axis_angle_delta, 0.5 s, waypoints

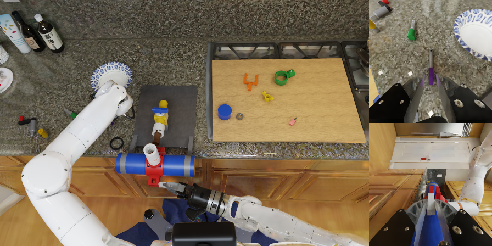R 276 126 64, 34 94 1, -1 0 100, 14. L 578 389 35, 29 40 -87, 81 -59 0, 26. Camera -12 0 1031, 49 6 -87, 0 -100 -7

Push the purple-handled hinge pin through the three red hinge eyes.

right gripper: 0.0
left position: 0.4 0.4 -1.2; rotation: 0.10 -0.99 -0.12 0.4
